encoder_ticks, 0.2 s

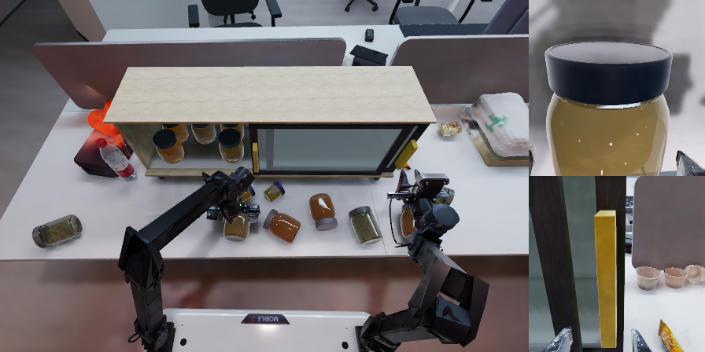R joints -30 92 39 55 -29 1, 437 -447 212, 100 1 1, 1 -100 0, 37. L joints -33 113 96 -68 -3 -28, 333 98 83, 3 -1 -100, -7 -100 1, 88. Camera 6 -15 891, 52 2 -85, 2 -100 -1
1711,3093,2494,2677,1716,2055,37,1677,3337,3136,1271,2018,1727,88

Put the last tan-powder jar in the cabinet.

1711,3093,2494,2677,1716,2055,36,1680,3357,3088,1342,2019,1736,89
